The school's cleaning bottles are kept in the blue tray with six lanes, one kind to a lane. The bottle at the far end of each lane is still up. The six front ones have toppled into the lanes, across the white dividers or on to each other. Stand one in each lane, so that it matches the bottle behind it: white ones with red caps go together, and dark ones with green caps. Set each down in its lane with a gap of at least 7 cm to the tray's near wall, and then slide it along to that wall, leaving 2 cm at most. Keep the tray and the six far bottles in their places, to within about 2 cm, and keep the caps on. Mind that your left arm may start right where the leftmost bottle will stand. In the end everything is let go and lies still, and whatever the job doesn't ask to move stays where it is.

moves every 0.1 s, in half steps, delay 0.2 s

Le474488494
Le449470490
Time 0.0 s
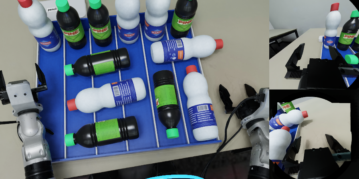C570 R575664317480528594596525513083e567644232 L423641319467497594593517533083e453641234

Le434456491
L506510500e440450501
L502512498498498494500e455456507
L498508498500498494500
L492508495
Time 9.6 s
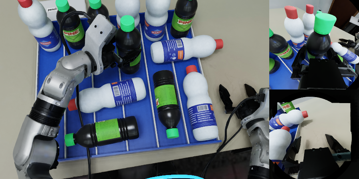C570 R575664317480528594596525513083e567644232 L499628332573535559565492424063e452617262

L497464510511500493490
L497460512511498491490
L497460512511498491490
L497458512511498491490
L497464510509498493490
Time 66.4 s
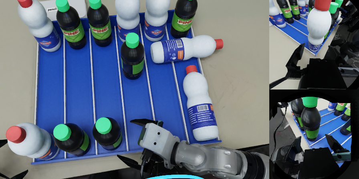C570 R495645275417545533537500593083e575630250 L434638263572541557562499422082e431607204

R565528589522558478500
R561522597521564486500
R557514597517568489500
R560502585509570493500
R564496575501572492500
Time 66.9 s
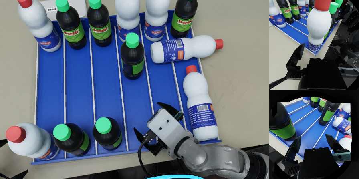C570 R510649294450550571574482565083e574631250 L434638263572541557562499422082e431607204

R587486565488570497500
R606480560480566500500
R621478545477552512500
R622478533476538524500
R605478520484522531500
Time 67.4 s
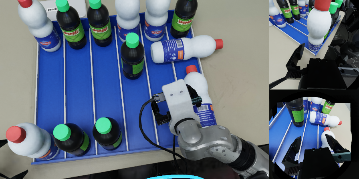C570 R527646307487555583595482526083e570632253 L434638263572541557562499422082e431607204

R577478512488510531500
R541480509496506522500
R517486507499504512500
R502494504
hold
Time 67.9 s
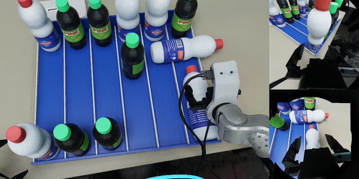C570 R546643310490562578599499513083e580625247 L434638263572541557562499422082e431607204

hold
hold
hold
hold
hold
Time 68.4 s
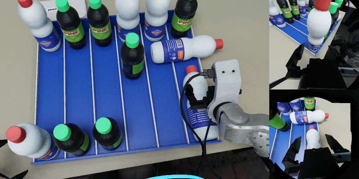C570 R546643311489562578599501513083e580625247 L434638263572541557562499422082e431607204

hold
R500520504490498497500
R499540508480498496500
R497566508466498493500
R496578504458498495500
R498578502458498493500
R500576498460498493500e466512531
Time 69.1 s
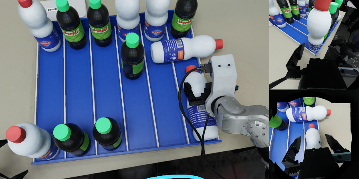C570 R546650313490572568599502513083e578625251 L434638263572541557562499422082e431607204

R500560496468498494500e468516524
R504546496476500494500
R508522499486500495500
R502514498492498495500
R498510498496496498493
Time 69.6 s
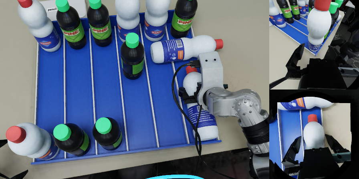C570 R546662313492585551599502513083e572626257 L434638263572541557562499422082e431607204

R496506498498498498493e490508503
R496502500498498498486e492508503
R496500500500498498486
R502500500500498498486
R498498500500498498486
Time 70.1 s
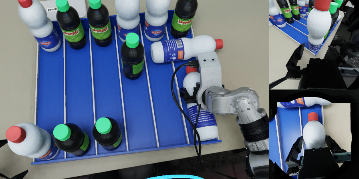C570 R546663313492587548599502513067e571627257 L434638263572541557562499422082e431607204

R498498500500498498486
R498498500500498500493
R500498500500500500493
R498486504508500501493
R500472506514500501490
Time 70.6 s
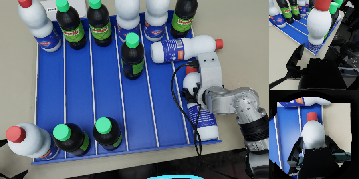C570 R546663313492587548599502513066e571627257 L434638263572541557562499422082e431607204

R499448512526500504490
R498426520536502507490
R496408522541502509490e507506488
R492398521543500509490e503506492
R497396518541498509490
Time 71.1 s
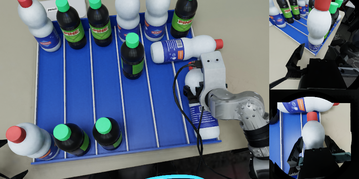C570 R546656314492580559599500514066e573627255 L434638263572541557562499422082e431607204

R501394512538496507490
R500398506531482508490
R496398502527470510490
R476398496526452506490
R459400491524440502490
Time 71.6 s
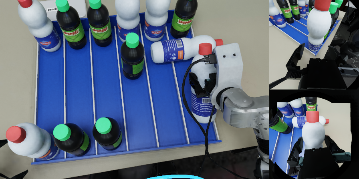C570 R545634316480561577597500524066e576624255 L434638263572541557562499422082e431607204

R437424481516432497490e511446513
R426450474509432493490e511444513
R410482467499430490490
R393492462490426493490
R395502460487430491490
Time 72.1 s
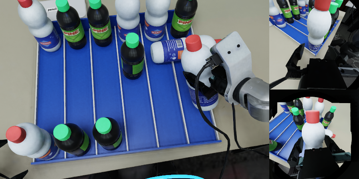C570 R531621311445557562572494569066e577613258 L434638263572541557562499422082e431607204

R399510460483434489490
R414516465485446491490
R428516472485454491490
R453508490495470510490
R466498503504482526490
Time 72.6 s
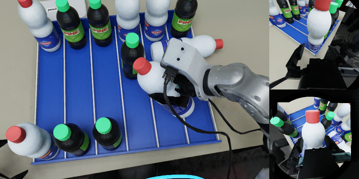C570 R510623301430567525533499594066e571607265 L434638263572541557562499422082e431607204

R471494510513486545490
R467482510518484558490
R467474512522486558490
R471472508522488552490
R481468507520492534490
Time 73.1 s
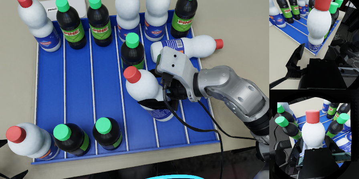C570 R503629300415552514520506598066e571614264 L434638263572541557562499422082e431607204

R491468507515496519490
R495468508511500511490
R496474506507500509490
R496474504507498509490
R496476504507498509490
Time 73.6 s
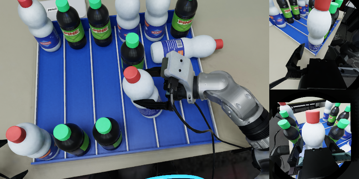C570 R501628301408538513516503599066e571620261 L434638263572541557562499422082e431607204

R496478504508498507490
R496486502
R498492500
hold
hold
